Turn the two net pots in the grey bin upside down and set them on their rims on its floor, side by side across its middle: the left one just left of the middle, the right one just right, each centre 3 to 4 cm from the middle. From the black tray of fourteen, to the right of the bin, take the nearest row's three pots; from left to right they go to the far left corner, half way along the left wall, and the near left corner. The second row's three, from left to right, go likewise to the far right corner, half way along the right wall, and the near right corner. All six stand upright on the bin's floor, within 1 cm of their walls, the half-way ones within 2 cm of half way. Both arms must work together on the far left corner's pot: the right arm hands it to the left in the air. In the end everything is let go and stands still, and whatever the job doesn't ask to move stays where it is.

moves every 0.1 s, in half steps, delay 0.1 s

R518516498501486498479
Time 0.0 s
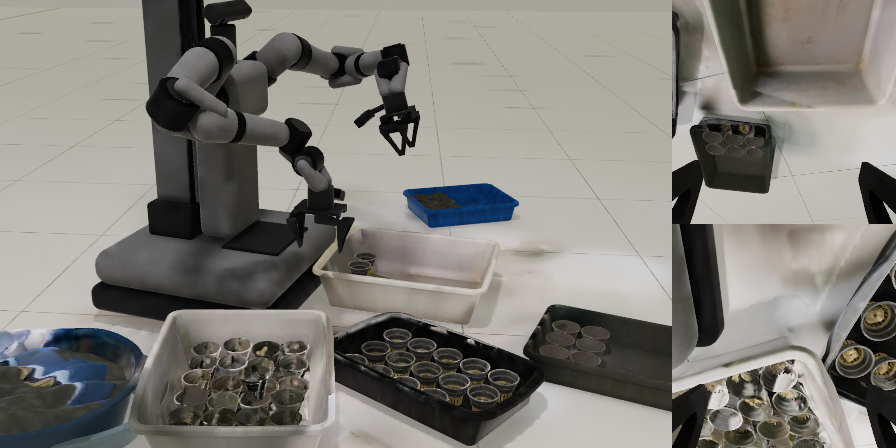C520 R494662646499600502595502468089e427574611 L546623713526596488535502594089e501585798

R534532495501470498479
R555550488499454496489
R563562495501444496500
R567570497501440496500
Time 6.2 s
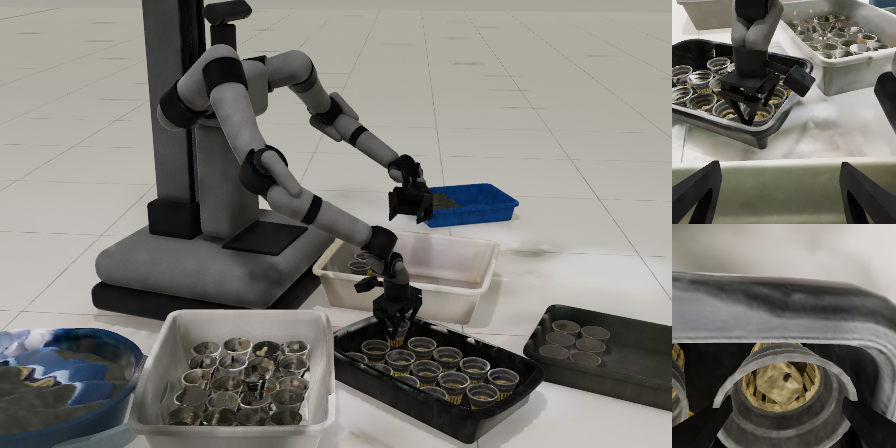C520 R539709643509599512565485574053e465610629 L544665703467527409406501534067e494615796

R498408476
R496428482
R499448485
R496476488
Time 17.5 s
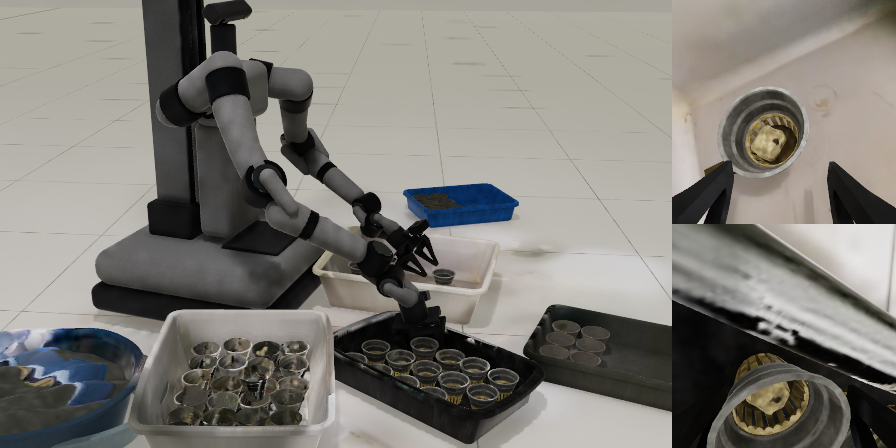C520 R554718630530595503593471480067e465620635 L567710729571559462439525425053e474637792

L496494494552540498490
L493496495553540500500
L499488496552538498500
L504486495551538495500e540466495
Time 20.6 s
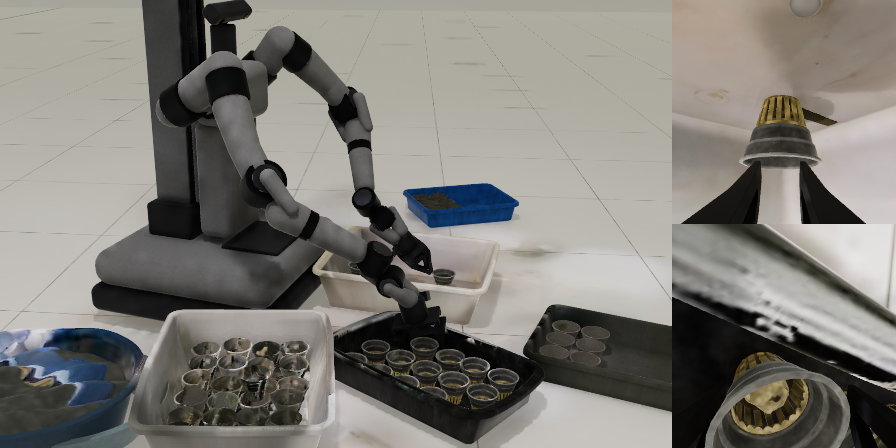C520 R554718630531595503593470480067e465620635 L564709724560577523465500594021e509607769

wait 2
R500500500500500500460 L504514495500496500500
R500500500500500500460 L506528489500490500500
R500502500500500500460 L501550485498492499500
R500502500500500500460 L484572486
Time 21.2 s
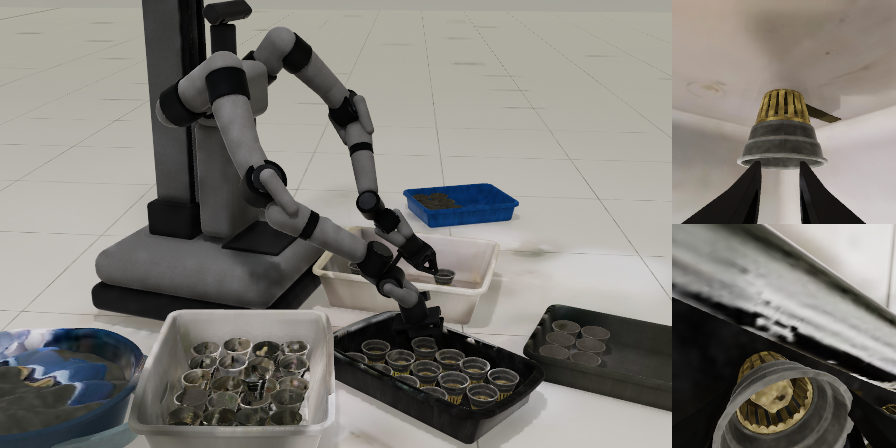C520 R554718630531595503593470480056e464620635 L568711724560576525461500592021e509609767

R498482499500500500460 L502558505
R497462497 L517538517500500506500
R494434494 L542512519
R492414480 L553500524
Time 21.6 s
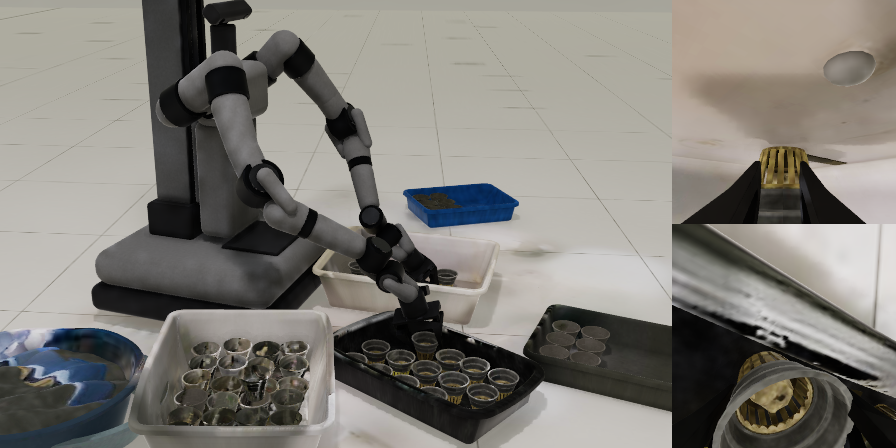C520 R554714632532595504593469480056e462619632 L571720725560576525461500592021e507616762

R492402480 L546504519
R492404482 L546502514
R491426488 L550502516
R493446489 L549502518
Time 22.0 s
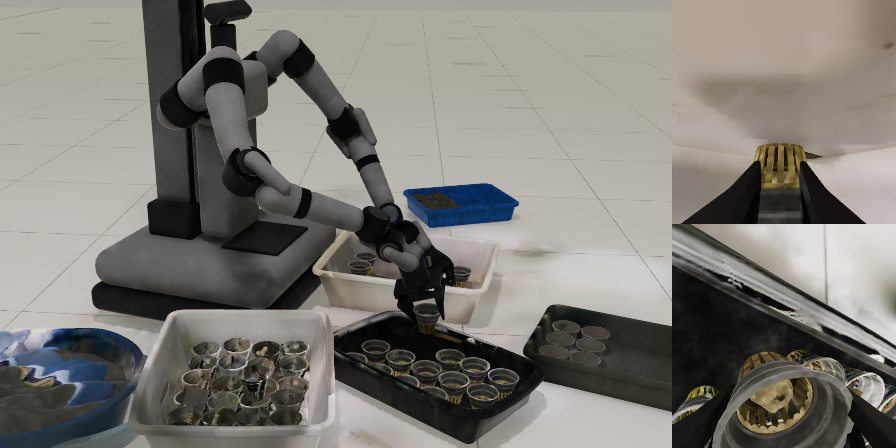C520 R554695630533594503593468481056e458610624 L582720731559576525461500592021e508616759

R489478494 L546500514
R489496496 L539502510
R490504498 L528504504
R489506500 L517506500
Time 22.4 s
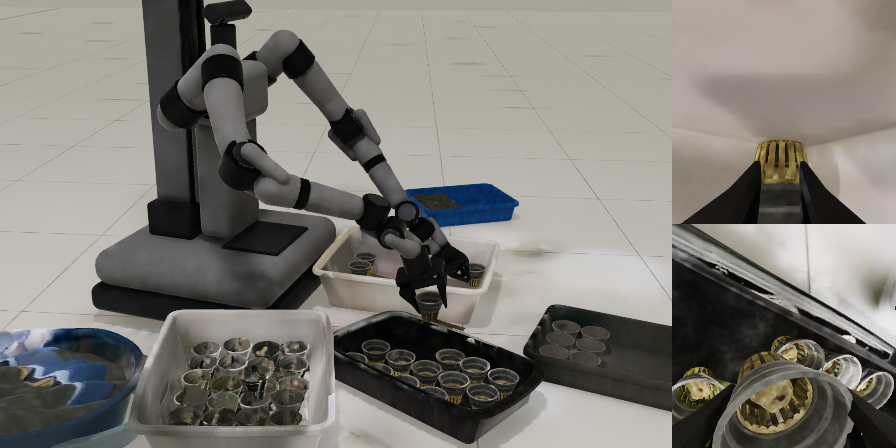C520 R555690629533594502593468481056e457606621 L592719735560576526460500592021e509616753

R489504500 L506504494
R489504500 L499504496
R489504500 L495504496
R491504501 L496504494
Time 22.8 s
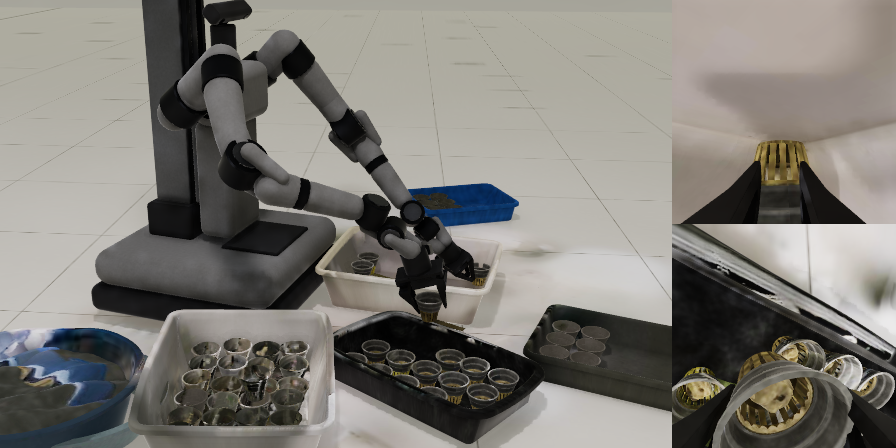C520 R555690629533594502593468481056e457606621 L594719736560576525460501592021e510617750

R492504499 L497504497
R494504500 L497504497
R494504500 L495504496
R494502498 L495504496
R494502498 L497504497
R494502498 L496504494
R494502498 L495504496
R494504500 L496504494
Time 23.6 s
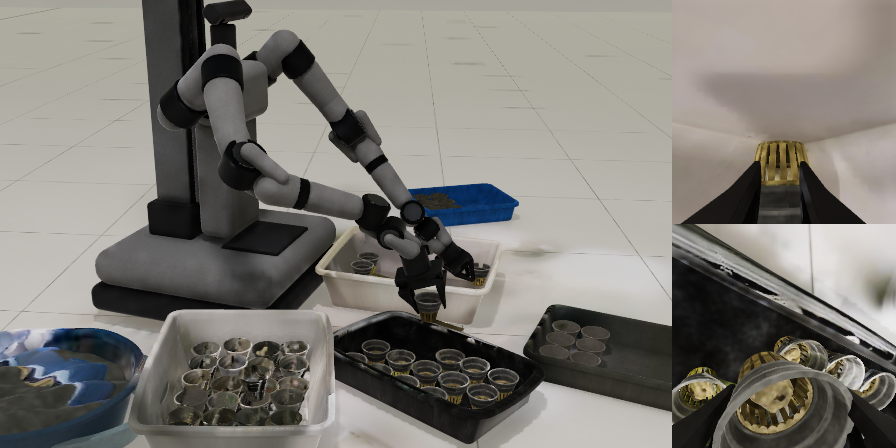C520 R554690629533595502593469481056e456606621 L594719736560576525460501592021e510617750

R496502499 L497504497
L497504497
L495504496
L495504496
L497504497
L496504494
L495502496
L489504494
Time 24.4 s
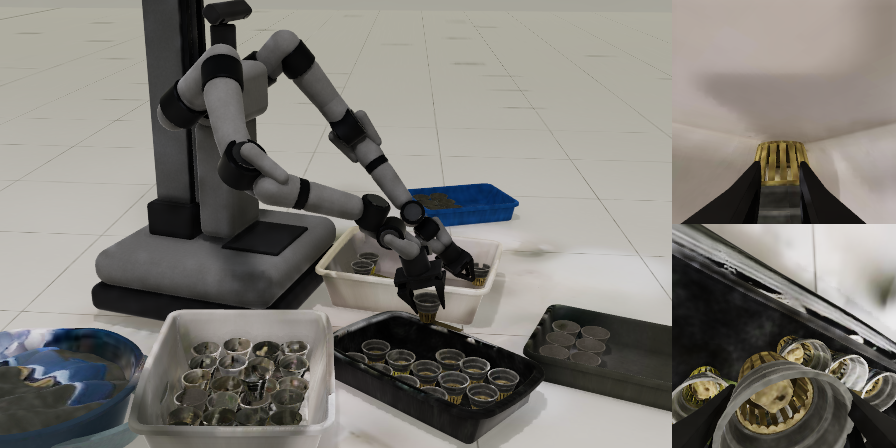C520 R554690629532595503593469480056e456606621 L594719735560576525460501592021e509617750

L485502488
R500486511 L476502491
R503470522 L472502496
R514464562500502500490 L474478497499496504500
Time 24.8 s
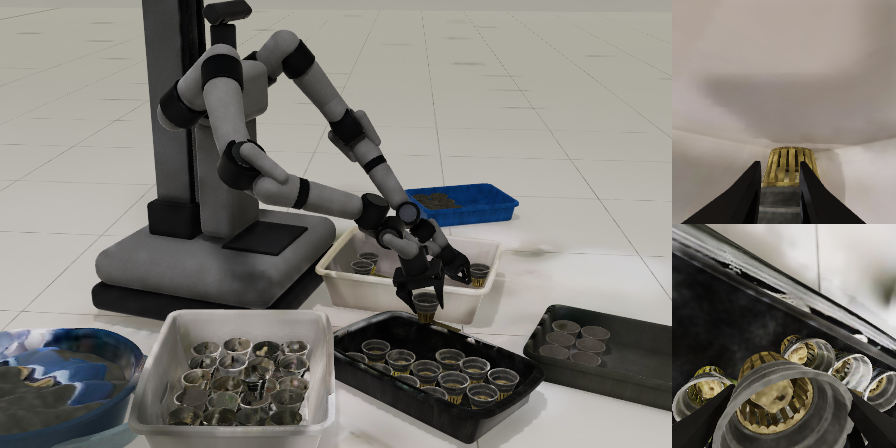C520 R553690630531595503593470480056e457606621 L591719732560577523462501592021e509616753

R525464590 L478454496494492504500
R528480623501500498490 L491420514479478511500
R532488641503498497490 L496406535467466520500
R533490638501500496490 L498410565463462525500
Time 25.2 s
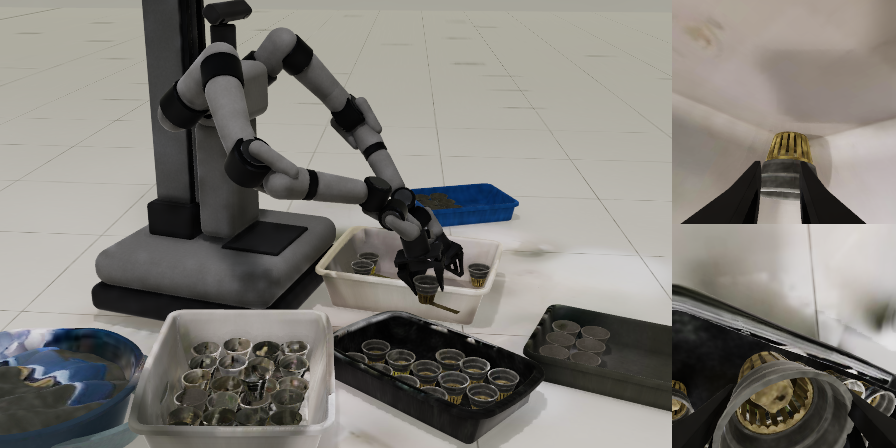C520 R555686646530596501593471476056e461606625 L585710730551584519453509588021e510608765

R533490631501502496490 L494420575463462525500
R530492634 L483436581463464527500
R531494632501500498490 L476444577460464528500
R528506627501502498490 L479448582459464526500
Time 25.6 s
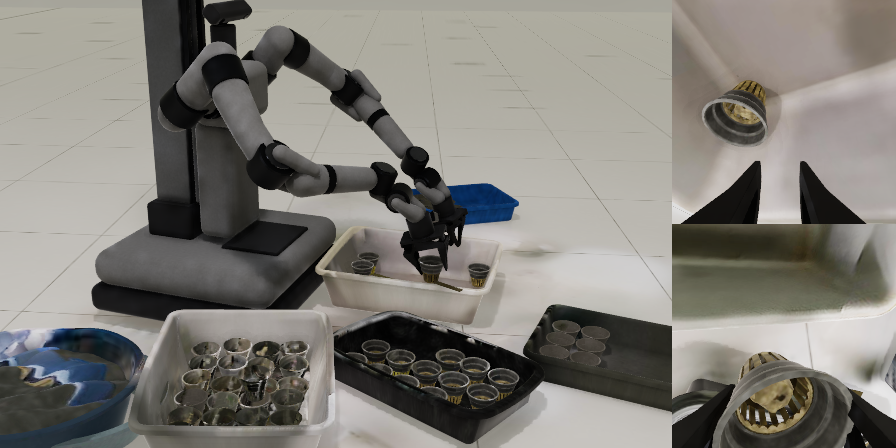C520 R561684670531595500592470474056e471611637 L583695743530595505429519568021e508595782

R528518629501502498490 L478452585461464526500
R521554607501502498490 L475456587460464528500
R518580585 L466466588459464530500
R509600550503502497490 L466468594461462531500
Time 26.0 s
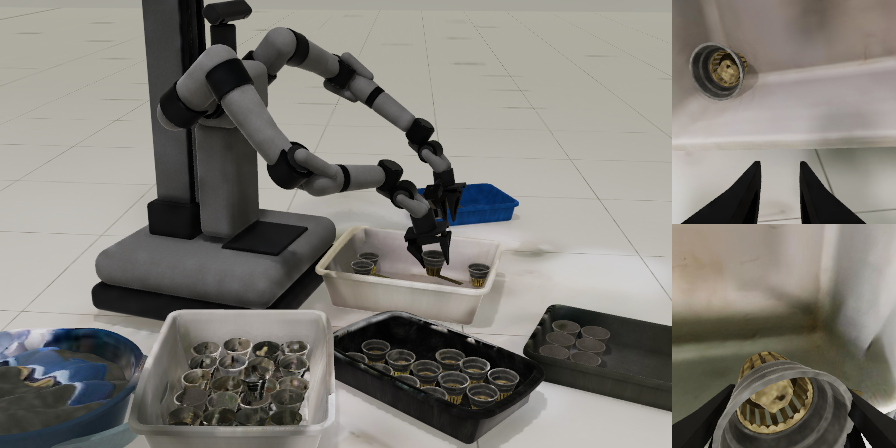C520 R564692691529596499592471472056e478616654 L580683757514597480412522542022e502587794

R506600524 L466468598461462531500
R505578510 L469466591462464529500
R503558514 L471466587462466529500
R510528520 L472476571468472524500
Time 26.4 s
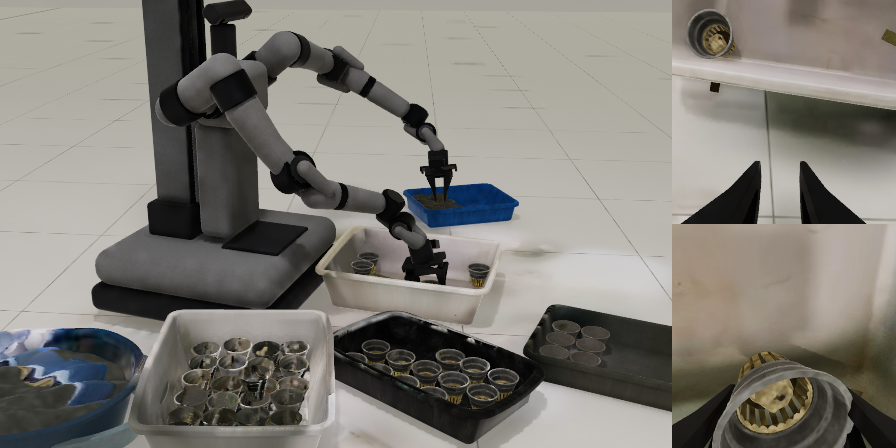C520 R563713693528596499591473470056e479623665 L575675774504589455401510512022e497584800

R512512519 L477484558476478519500
R510510512 L482496525487490512500
R510514508 L492500505494498504500
R505508508 L495502492
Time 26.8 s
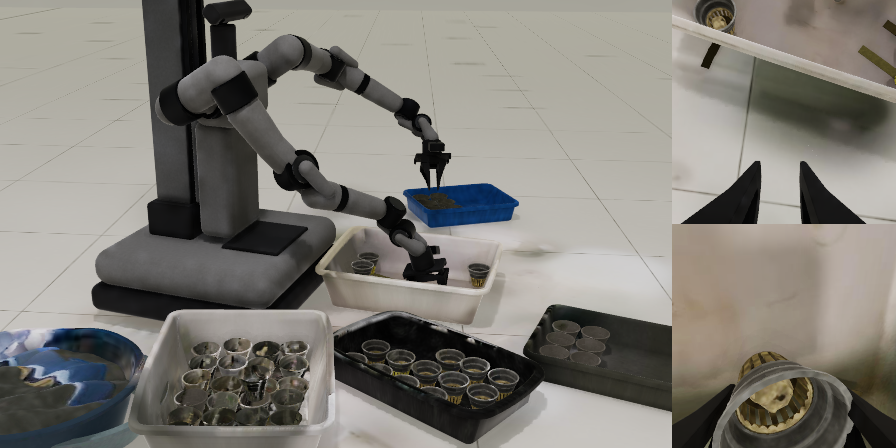C520 R565717694529596499591472471056e480623670 L573671786502583444400501498022e496585802

R507498511 L496502492
R507494509 L496504494
R507494509 L495504492
R507494509 L494504494
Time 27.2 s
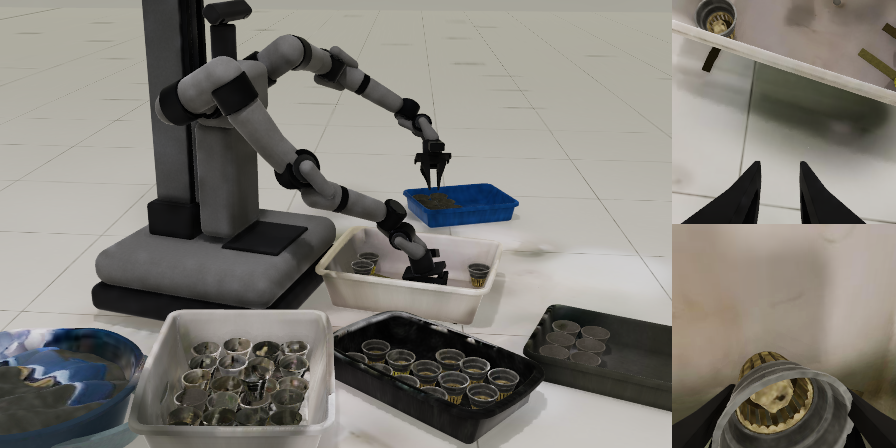C520 R564718694529596499591472470056e481623671 L573671785502583444400501498022e496585802

R506496506 L494504494
R508494507 L494504494
R508494507 L493504495
R507494509 L494504498
R507494509 L495504496
R507494509 L495502496
R508494507 L495502496
R508494507 L497502497
R507494509 L495502496
R509494510 L495502496
R508494507 L497502497
R507494509 L495504496
R508494507 L497502497
R507496505 L497502497
R506494506 L497502497
R508494507 L497502497
R507494505 L497502497
R507496505 L497502497
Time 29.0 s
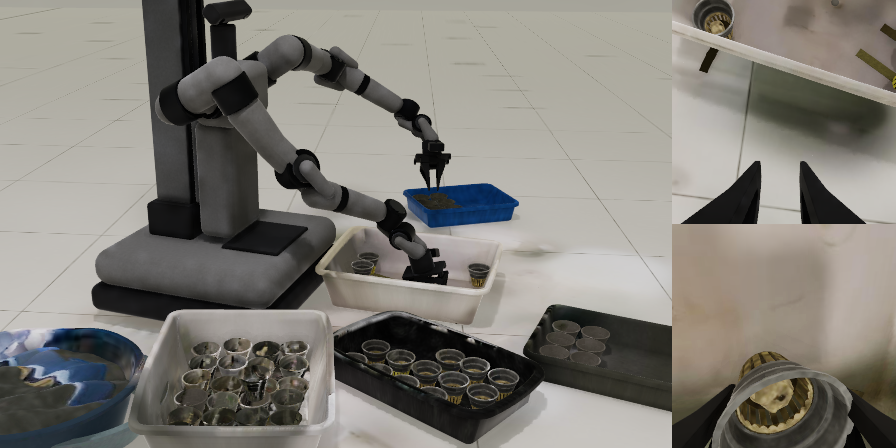C520 R564718694529596499591472470056e481623672 L572671785501582443400501498022e496585802

R509494505 L499502497
R507496505
R506494506
R506494506
R507496505
R508494507
R507496505
R507496505
R506494506499500497514
R506494506499500497507
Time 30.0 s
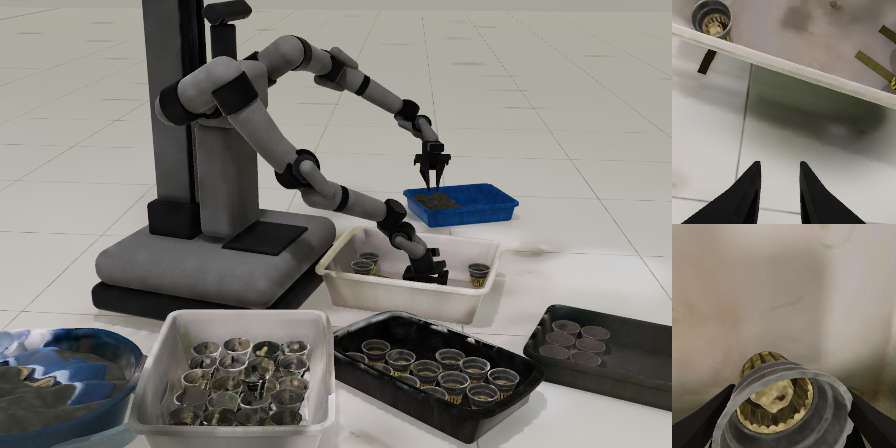C520 R564718695529596500591472471056e481623672 L572672785501582443400500499022e496585802

R506494506499498497506
R507494505
R499476502 L492510476500492500500
R492456504 L485520452498484499500
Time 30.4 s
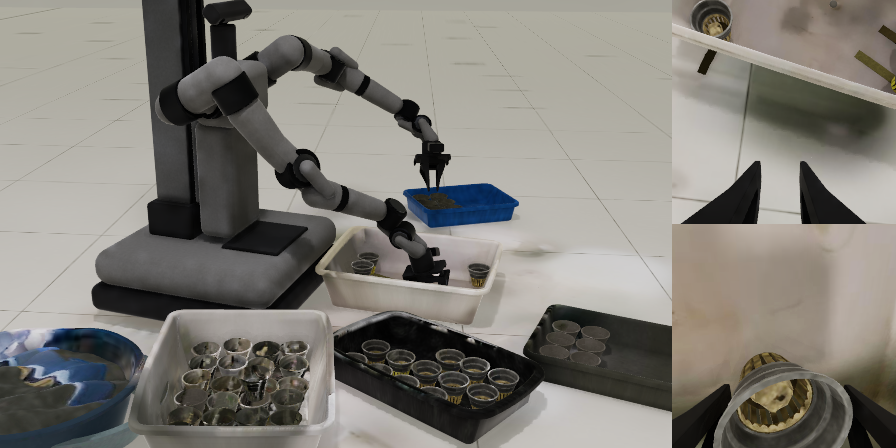C520 R564717695530596499591472471062e480623671 L572672784502582443400501498022e495585802

R492436499501498498508 L472536424499474502500
R490430486498498499508 L474538414500466500500
R486414474493482502505 L472538401499466497500
R486400469492466505500 L476536402499464496500
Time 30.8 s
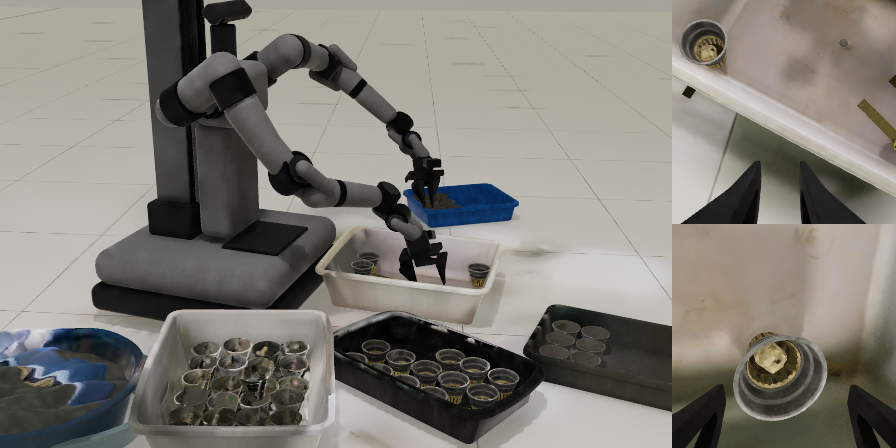C520 R561705697529596501592472474069e478621660 L567680766512580442402500479022e493583803

R477408428487456508500 L470542400499464497500
R465428396484450509500 L467546397498464499500
R447468370483452511500 L466548388497464501500
R442494366486454510500 L458556387497466503500
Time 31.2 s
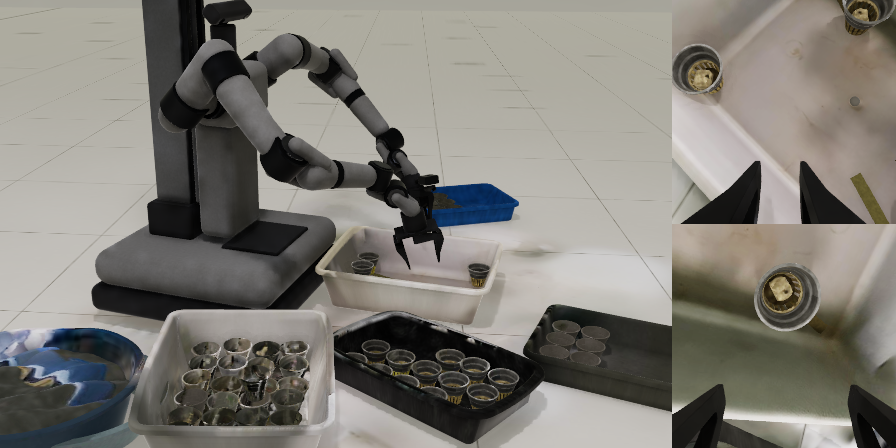C520 R555688685524597503597476508069e474607641 L563686746531579447411503454022e494586802

R436512371486458510500 L455558388499466502500
R436514377488458509500 L455558388499466502500
R443514381488458509500 L459546407497474503500
R446512378487460506500 L466536430497482503500
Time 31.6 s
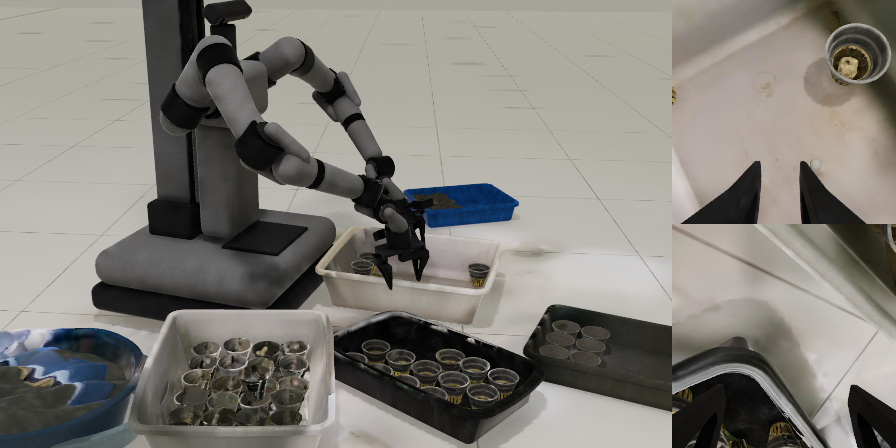C520 R542691664515599501592486536069e465598627 L558695727543577454424503435022e497599797

R448516379487460506500 L474528448499484502500
R445518376489460507500 L481526453502482501500
R450520386489462507500 L480534433502476501500
R453524396492464505500 L465548415502470501500e291778395
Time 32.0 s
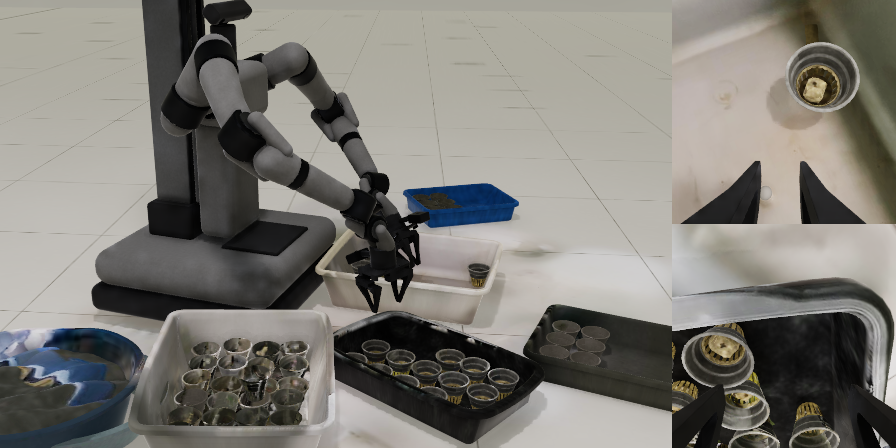C520 R529695639508600497576496565069e458591621 L556700712549576457433501426022e494617790

R476536442497480503500 L460566439502470507500e323718383
R495544479 L474574478504474512500e383630396
R504532508 L486542493501488509500
R510512520503494499500 L506498489
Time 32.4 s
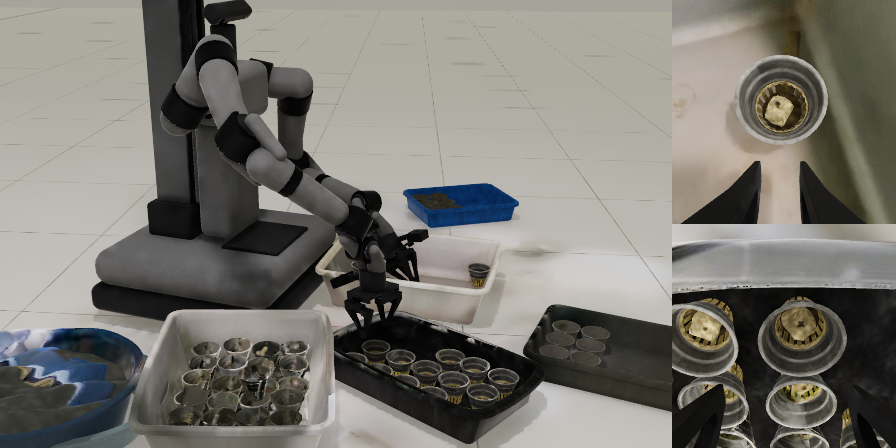C520 R523702625505600493569502573069e456592620 L552709702553577464444500417022e471649775

R512498513 L508492496
R512494509 L506494500
R511496506 L504496499
R509496505 L504496501
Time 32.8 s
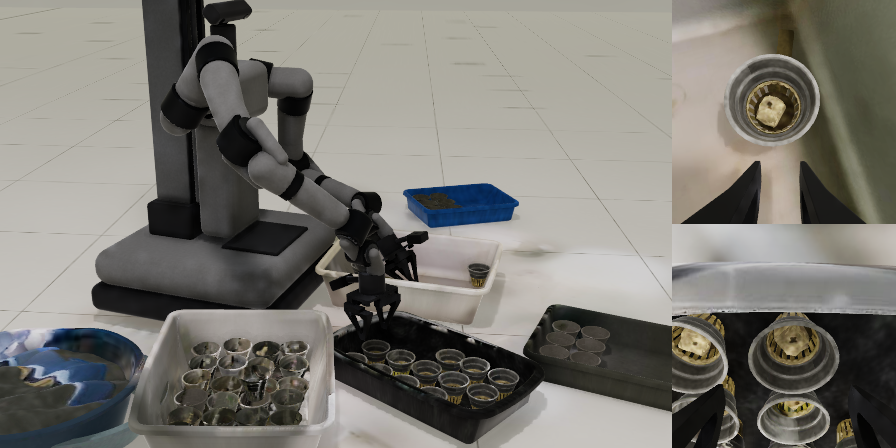C520 R523703627505600494568501574069e457594620 L552709701553577463443499418022e471649774

R511496506 L504496501
R511496506 L504496501
R511496506 L504496501
R510496508 L504496501
R511496506 L504498501
R509498505
R507498505
R505498504
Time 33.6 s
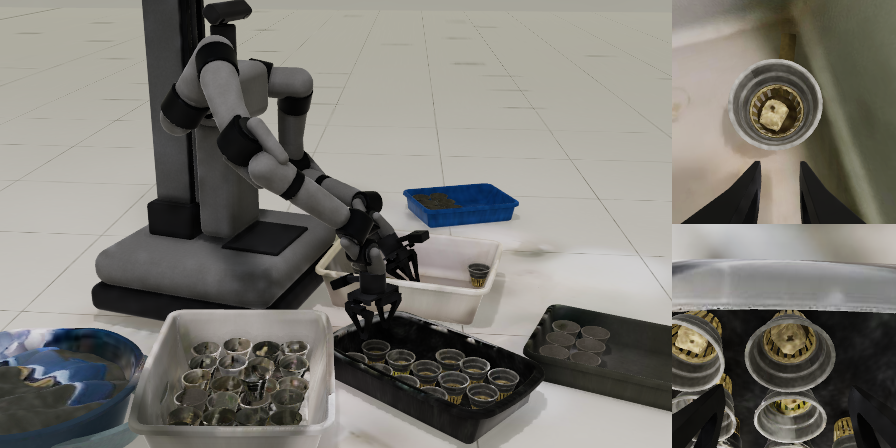C520 R524703627505600494567501574069e457594621 L553708701553576463443500418022e472649774

R505498504
R505498504
R505498504
R505498504
R505498504
R503498503
R503498503
hold
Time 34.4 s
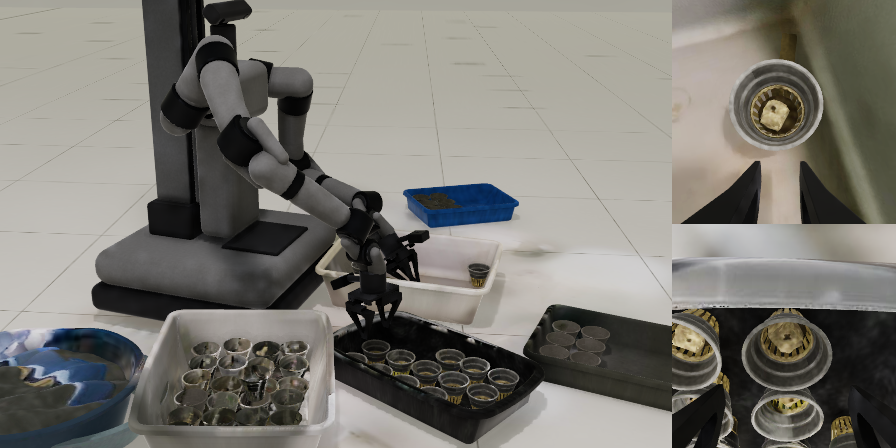C520 R524703628506600494567501574069e457594621 L553708701553577464443500418022e472649774

hold
R503522499 L499518502
R504542499 L501538503
R501556503 L504554499e481518470
R493560508 L506556494e479522458
R494552506 L520534480495496502500
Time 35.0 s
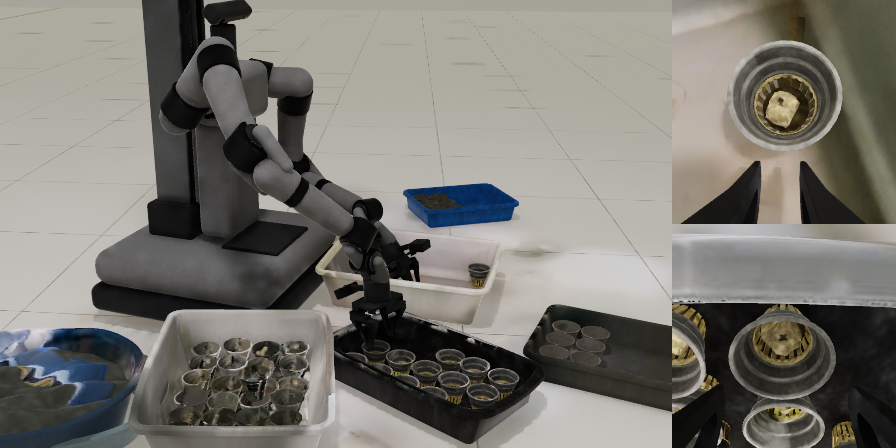C520 R526709626507600493567500575069e460598623 L555715702553577464442502418022e472650771

R501540504 L533516474
R499526504 L551494465
R499514504 L560482462496500494500e528498446
R495508502502502501460 L555488465e524498445
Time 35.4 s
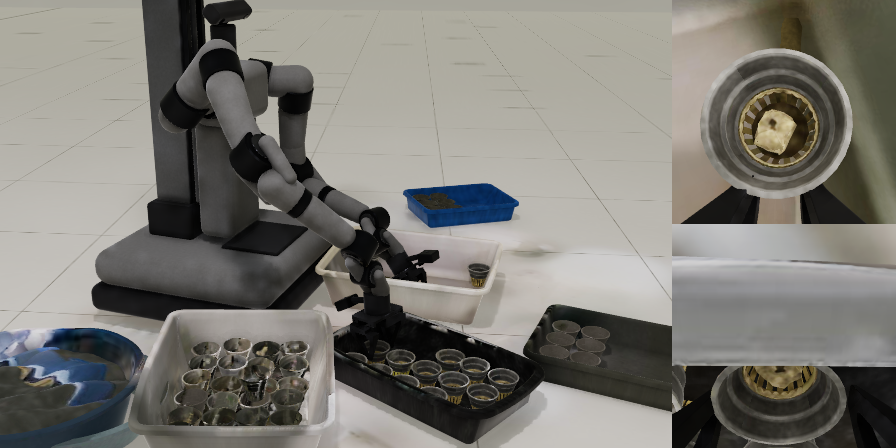C520 R526715627507600494567500575069e462603626 L561719697552578465443501418022e474651762

R496506499500502500460 L547498464
R496506499500502500460 L545500463
R494506500500500500460 L556488463
R496488499500500500460 L553486466
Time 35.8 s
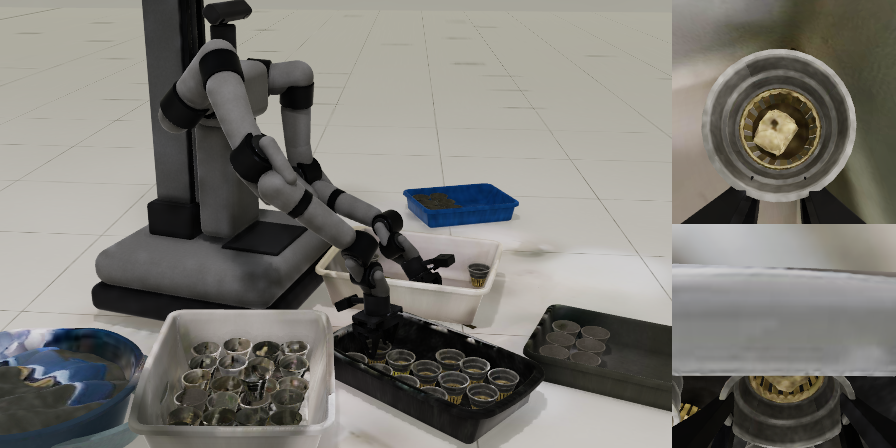C520 R527716627507600494567500575054e462603626 L570720692552578465443501418022e481649752

R497470497500502500460 L544490467
R498442493 L533494474
R499422478 L526494482
R498412476 L516494486e503496480
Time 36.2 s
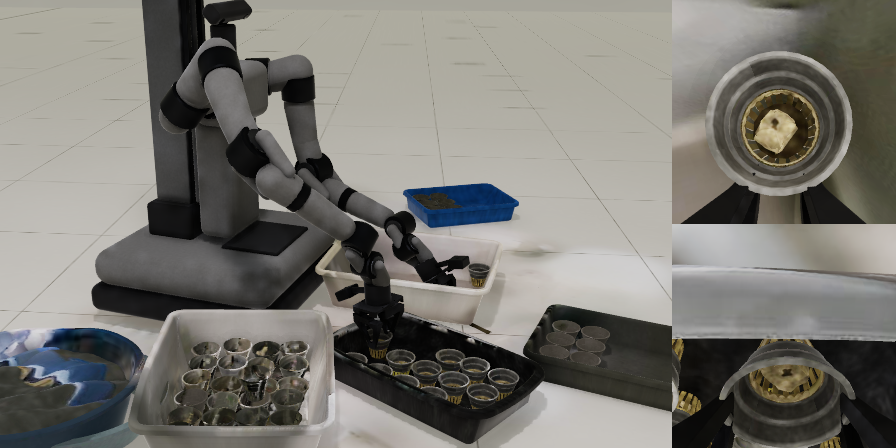C520 R527708630508600496566497575054e460599624 L577719687553577465443501418022e487645746

R496412482 L506496494e496502488
R493434485 L499498496
R492452487 L498498495
R489480490 L499500496
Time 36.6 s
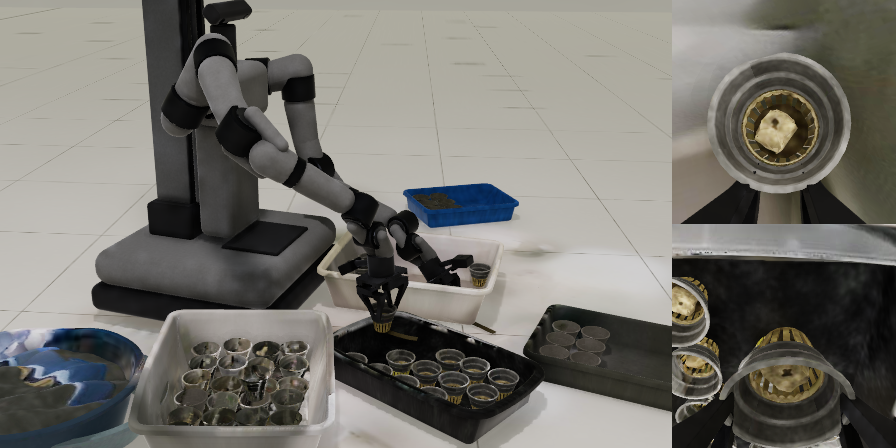C520 R529692628509599495566497575054e457589620 L579718686554577465443502418022e488645744

R486498493 L499500496
R487504495 L499500496
R487506495 L497500497
R487506495 L497500497
R487506495
R489504496
R489504496
R489506496
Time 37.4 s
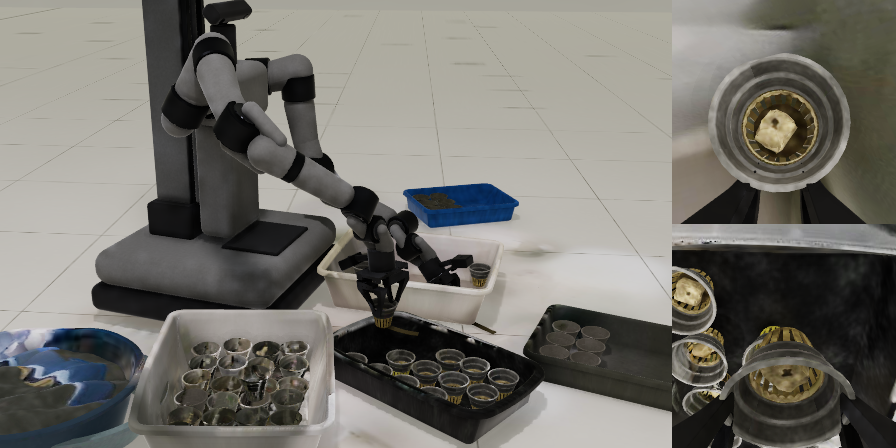C520 R529690627510599495567498575054e456587619 L579718686554576464443501418022e488645743

R489506496
R489504496
R489504496
R489504496
R490490509 L497500503
R492474523501504504490 L491500507
R506468560499508502490 L482500515
R518466585498510499490 L474502518
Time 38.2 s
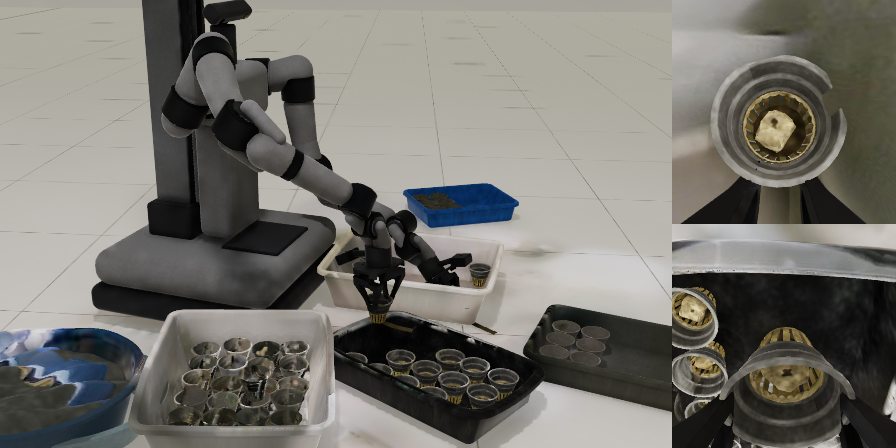C520 R528688631507600495568499573054e456586619 L578717685555575463444500417022e486646745

R519474613500508500490 L469494531503504503500
R516484625502508501490 L467482537505506504500
R517490630502508501490 L481468570506516502500
R518490628499508502490 L488464591506526502500
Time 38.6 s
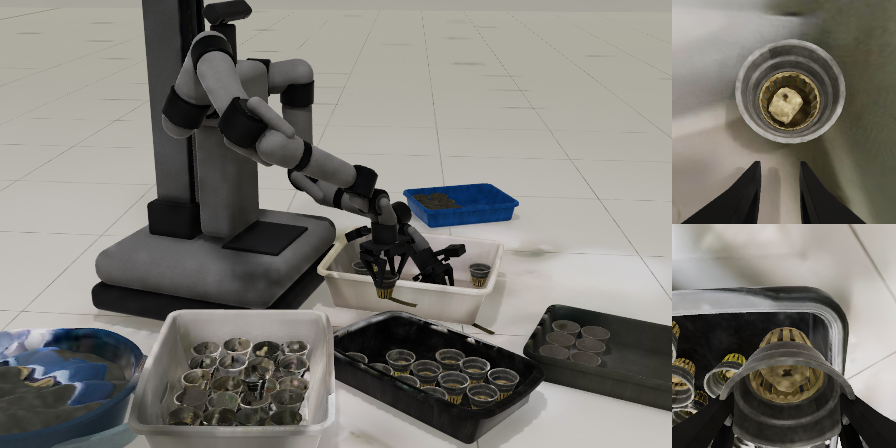C520 R532683652507600494573499568054e459585621 L575712691553575461441500419022e482648754

R517492630501506503490 L493466619508530503500
R517492634502506501490 L493464625509530503500
R516496633501508503490 L495460630509530503500
R513496634501506503490 L496458624508530503500e497444607
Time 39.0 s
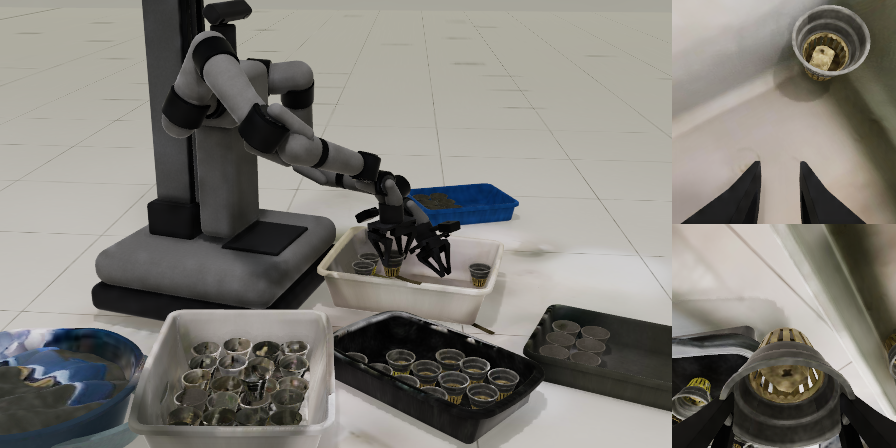C520 R537680675508599493578499563054e468590629 L573703711543576452425500433022e482643776

R514494637503506503490 L496458622508530503500e494438598
R516494627501508503490 L491460618508530503500
R516500625502508501490 L492458616506530502500
R519502630500508500490 L495458619506530502500
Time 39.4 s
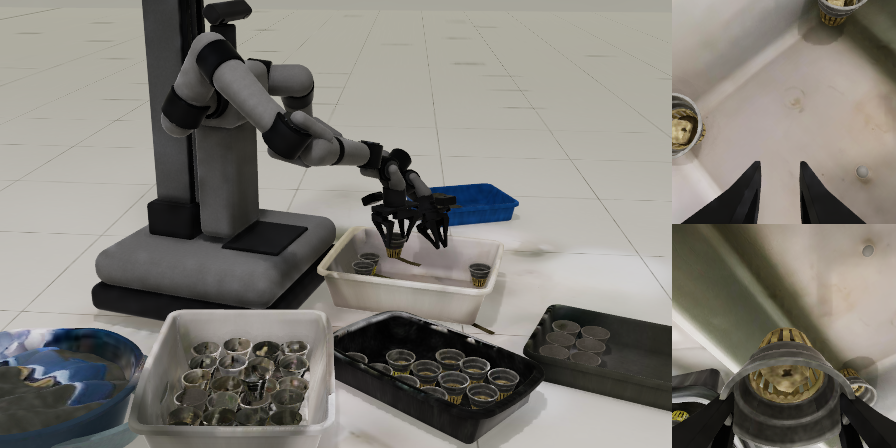C520 R540679701506600493581499559054e478597643 L573693734531578446413501451022e481631795

R516520627500510500490 L493458619508532503500
R514536626502510501490 L492460621508530503500
R505572604501508503490 L494462623508528503500
R504594582501510503490 L493462619507530505500
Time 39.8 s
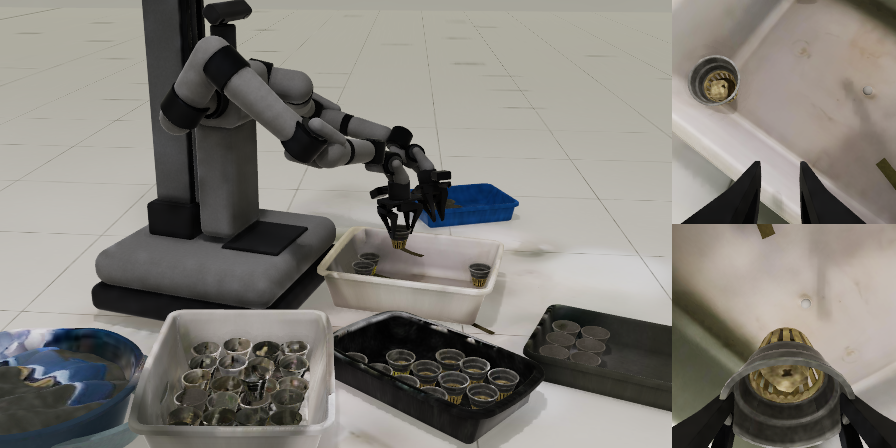C520 R545684724505600493585499552054e485604662 L573682756519579442404502472022e480617807

R499606555502508501490 L494462615507528505500
R496608535502506501490 L500458613506526502500
R494588521 L499464591504522501500
R493564519 L501470573503516503500
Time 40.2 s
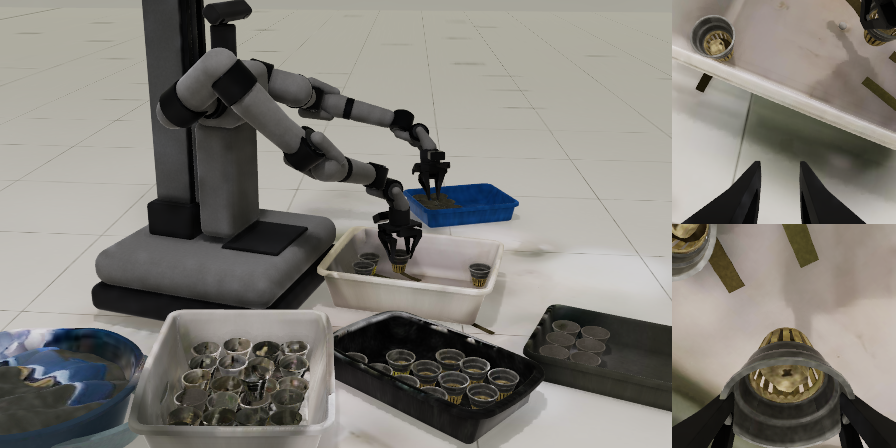C520 R546703730505600491588500548054e484613679 L572675775506581442400501491022e481609810

R498536516 L505478538502508501500
R500518517 L510486514
R500516511
R500520506
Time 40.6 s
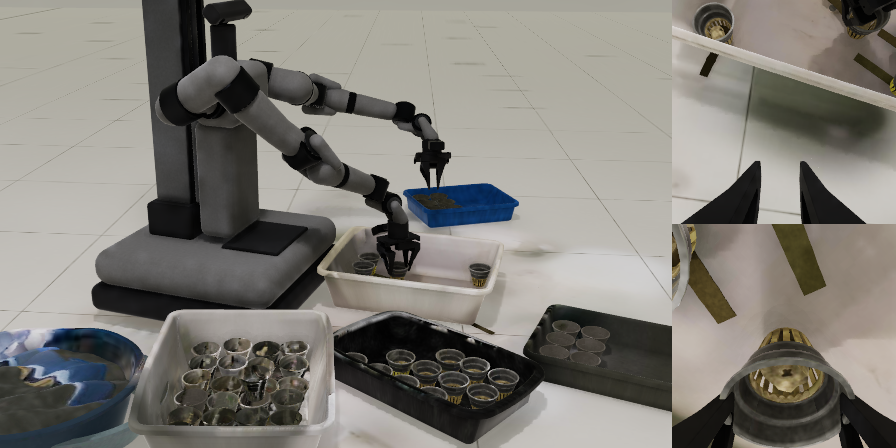C520 R545713732504600492588500547054e483615688 L572670785502582442400500498022e483606810

R499514504500502500514e494516506 L499504502
R498504510502502501509e492522493 L499504502
R495502509502500501509
R492508493
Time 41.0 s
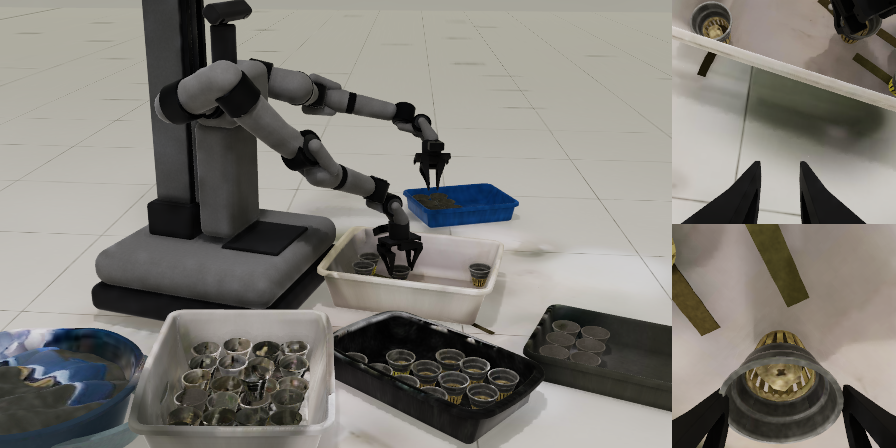C520 R546714735506600494588498547062e482617689 L572671785501582442400500498022e483606810

R491500490
R494484494
R497470497 Le504488501
R498466493 Le503486503
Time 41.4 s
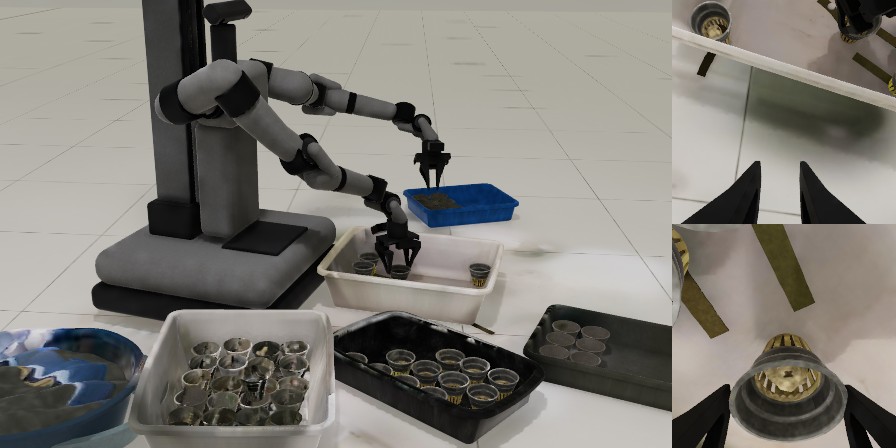C520 R545712735505600494588498548062e482619686 L572671784501582442400500498022e483606810

R491482488509518499460
R489500483520536499460 L508492503
R482514472527548497474 L504494499
R482514472531554496495 L504496501
